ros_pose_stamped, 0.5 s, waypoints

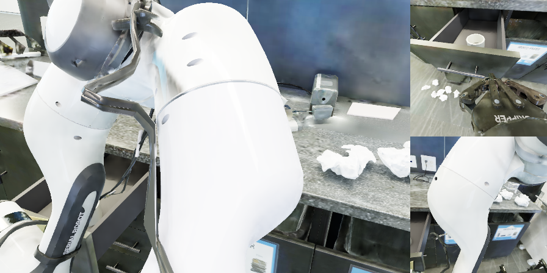R 263 539 -92, 75 16 -64, 21 -98 0, 3. Camera -143 -21 571, 78 38 -49, 43 -90 0
pose: {position: {x: 0.2632, y: 0.5390, z: -0.0921}, orientation: {x: -0.901, y: -0.094, z: -0.421, w: 0.047}}
gripper: {position: 0.0027}

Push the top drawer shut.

pose: {position: {x: 0.2649, y: 0.5363, z: -0.0895}, orientation: {x: -0.901, y: -0.093, z: -0.420, w: 0.046}}
gripper: {position: 0.0018}
